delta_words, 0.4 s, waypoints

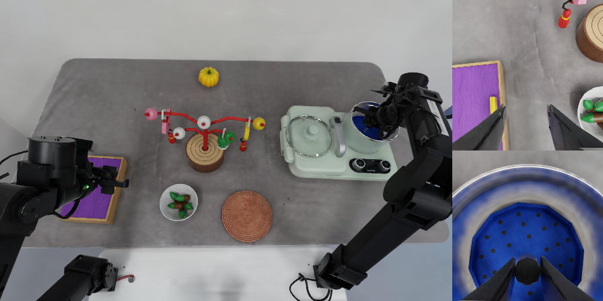R 503 645 445, 17 91 37, 91 -1 -41, 22. L -262 546 222, 8 82 56, 99 0 -14, 34. Camera 770, 4 89 46, 100 -4 0

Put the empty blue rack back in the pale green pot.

R right 1 away 1 tipaway 0 open 35 L left 1 near 1 tipaway 0 close 1
